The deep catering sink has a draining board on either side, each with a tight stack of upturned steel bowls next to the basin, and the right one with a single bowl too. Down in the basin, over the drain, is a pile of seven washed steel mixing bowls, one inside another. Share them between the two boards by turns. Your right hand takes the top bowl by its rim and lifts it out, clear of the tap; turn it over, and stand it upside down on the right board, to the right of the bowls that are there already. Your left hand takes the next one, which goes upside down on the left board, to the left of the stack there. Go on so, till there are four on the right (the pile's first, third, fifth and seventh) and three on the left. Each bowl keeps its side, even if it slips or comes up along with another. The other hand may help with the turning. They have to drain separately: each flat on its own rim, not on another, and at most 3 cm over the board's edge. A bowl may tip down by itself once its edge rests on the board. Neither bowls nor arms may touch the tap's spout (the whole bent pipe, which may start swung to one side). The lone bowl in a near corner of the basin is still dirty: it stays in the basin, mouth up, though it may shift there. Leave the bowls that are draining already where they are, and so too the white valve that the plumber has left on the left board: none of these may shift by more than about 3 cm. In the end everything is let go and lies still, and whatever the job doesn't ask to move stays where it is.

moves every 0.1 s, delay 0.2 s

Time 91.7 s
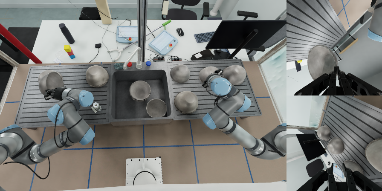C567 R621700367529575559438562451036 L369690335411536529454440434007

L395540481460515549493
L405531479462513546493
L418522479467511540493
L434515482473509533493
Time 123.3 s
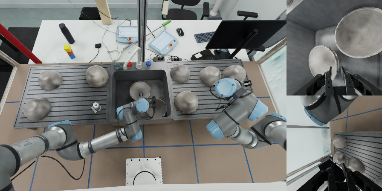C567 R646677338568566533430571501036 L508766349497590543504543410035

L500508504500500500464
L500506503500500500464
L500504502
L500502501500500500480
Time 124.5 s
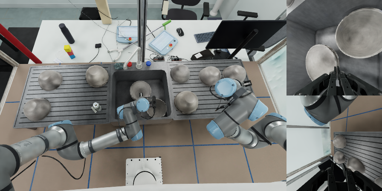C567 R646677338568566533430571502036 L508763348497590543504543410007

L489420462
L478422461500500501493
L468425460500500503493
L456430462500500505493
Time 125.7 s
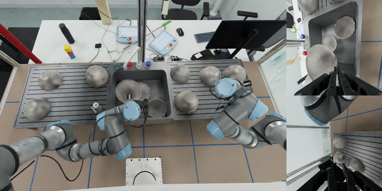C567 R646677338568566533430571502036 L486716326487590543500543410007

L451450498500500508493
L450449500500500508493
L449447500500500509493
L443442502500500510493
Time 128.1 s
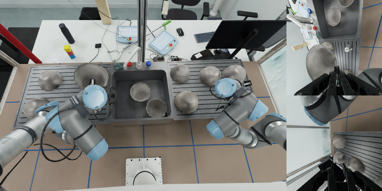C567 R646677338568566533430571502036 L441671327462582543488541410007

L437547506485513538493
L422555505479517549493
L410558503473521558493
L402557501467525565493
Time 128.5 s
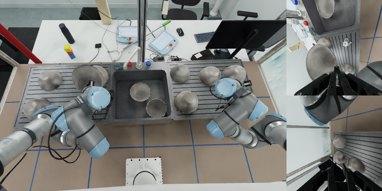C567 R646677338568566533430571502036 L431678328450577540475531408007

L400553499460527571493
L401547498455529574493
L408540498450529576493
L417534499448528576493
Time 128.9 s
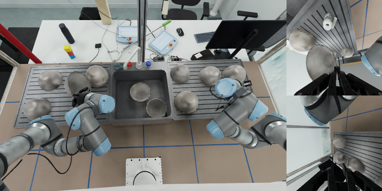C567 R646677338568566533430571502036 L408692329423553535452488413007

L428529500447526575493
L440526501449523571493
L452524502452520566493
L464522502458517558493
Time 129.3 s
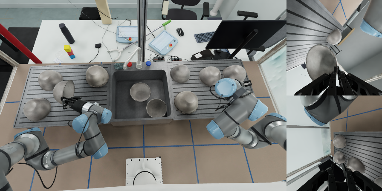C567 R646677338568566533430571502036 L389700328410520539458433438007

L473519502465513548493
L482515501475509535493
L489510501484506523493
L494506500490503513493
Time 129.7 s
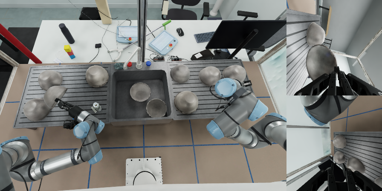C567 R646677338568566533430571502036 L377705328416489553499402479007

L497504500495502507493
L499503500497501504493
L499502500
hold
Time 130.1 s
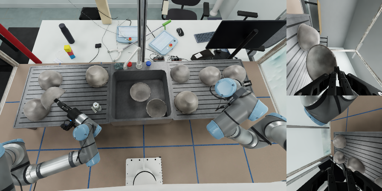C567 R646677338568566533430571502036 L375707328420483558513401489007

hold
hold
hold
hold
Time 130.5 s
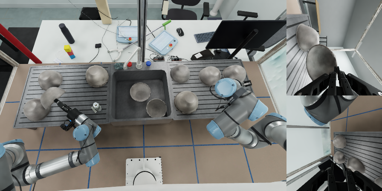C567 R646677338568566533430571502036 L375707328421482558514402490007

hold
L501504499
L502509499500500498493
L502514498
L503517498499500497493
L503519498498500497493
L503519498498500497493
L504518497498500497493
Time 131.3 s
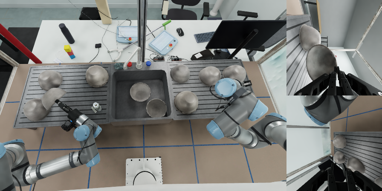C567 R646677338568566533430571502036 L376710328421483558513401490007

L506517495
L509515493
L510513492498500498493
L511510492496500495493
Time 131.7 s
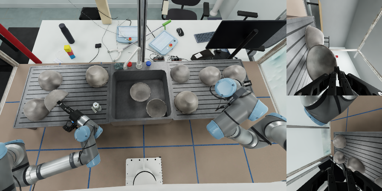C567 R646678338568566533430571502036 L376714328420486559511401492007

L510508493493500491493
L509506494491500487514
L508504494489500485509
L507505495487500483525
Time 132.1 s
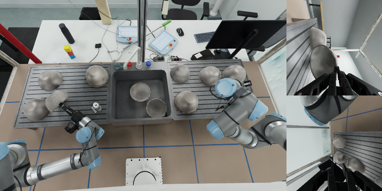C567 R646678338568566533430571502036 L379717326420491559507400495007

L507505495486500481525
L506507496485500480532
L505508497484501478532
L505511498483501478535
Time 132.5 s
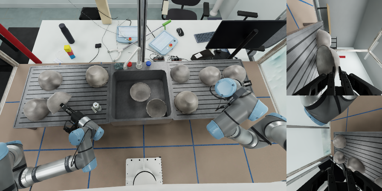C567 R646678338568566533430571502036 L381719324419508559493400505024

L504513498483501478533
L506515497485501480531
L507516496487501483528
L508517495489501485516
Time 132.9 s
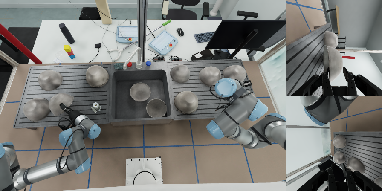C567 R646678338568566533430571502036 L381722323423530556475405518057

L509517494490500486514
L512514492490500486500
L514511490490500486500
L515504490491500487500
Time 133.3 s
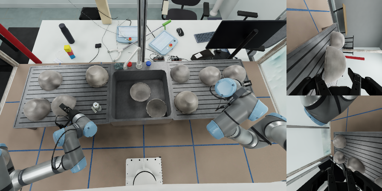C567 R646678338568566533430571502036 L383725322428544553464410526078

L515498489491500488500
L517489488492500489500
L519483487493500490500
L523471484493500490500
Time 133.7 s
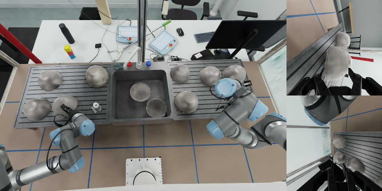C567 R646678338568566533430571502036 L387728320434558548453418534080

L526462481492500489500
L528446479491501487500
L529434478489501485500
L526424480488501484500
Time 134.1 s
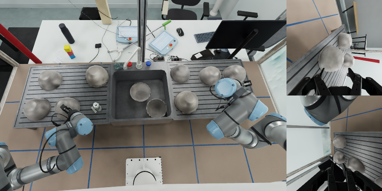C567 R646678338568566533430571502036 L392722316439566544447425539080

L523418482488501483500
L517423486489500484500
L512429490490500485500
L507448493493500489500
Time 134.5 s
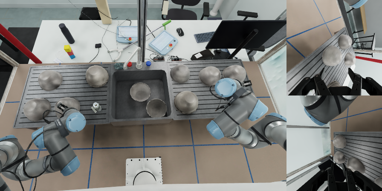C567 R646678338568566533430571502036 L398705312448577537438436546080

L504466496495501493500
L503480498498501496500
L502490499
L501495500
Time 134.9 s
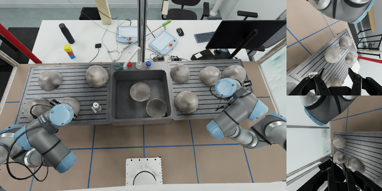C567 R646678338568566533430571502036 L400692310456584532432446549080

L500497500
L500498500
hold
hold
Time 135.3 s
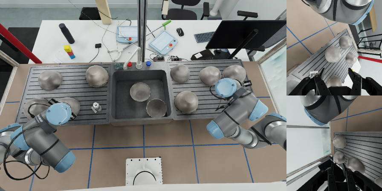C567 R646678338568566533430571502036 L401690310458585532431447550080

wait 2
R499501501
R495503503501500502500
R489506508503501503500
R482511513506503505500
R473516519509504507500
R464521524512506509500
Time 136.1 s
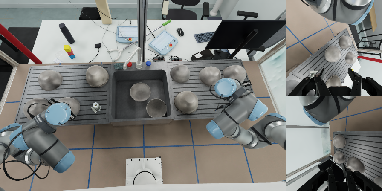C567 R645678338567566533429571502036 L401690310458585532431447550080

R455526529514508512500
R447531532516509514500
R440536535517511516500
R432541536518512518500
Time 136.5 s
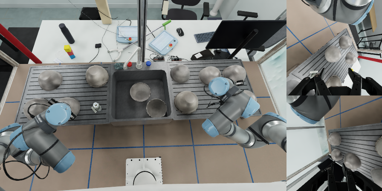C567 R637683344564568536425565512036 L401690309458585532431447550080

R426545536519513521500
R419550536520515523500
R414553534520516525500
R408557532520518526500
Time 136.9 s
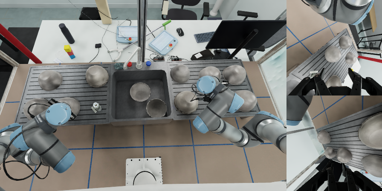C567 R624691351559571540419553526036 L401690310458585532431447550080

R404560528519519528500
R400563524518520529500
R398565520517521530500
R396567515516522531500
